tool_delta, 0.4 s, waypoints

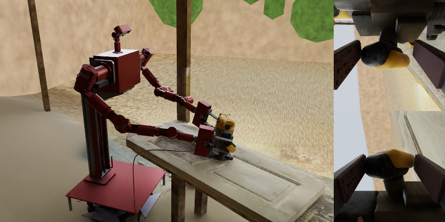R 323 703 1385, 98 15 -16, -14 99 6, 58. L 308 684 1631, 69 26 -68, -21 97 16, 61. Camera 879, 0 34 94, 100 0 0

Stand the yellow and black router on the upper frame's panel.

R503487502500500499465 L508491499500501498460
